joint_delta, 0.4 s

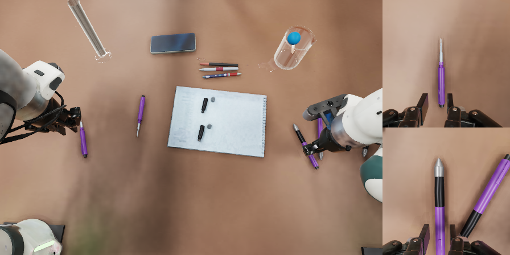R joints 21 9 16 -154 -7 162 20, 314 -266 30, -1 1 -100, 39 -92 -1, 30. L joints -8 -20 -10 -169 -5 149 -31, 312 441 106, 0 -1 -100, 32 -95 1, 28. Camera 111 90 748, 33 2 -94, 6 -100 0

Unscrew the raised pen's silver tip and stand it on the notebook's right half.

R514534478508463525528497 L478505488513489496507500
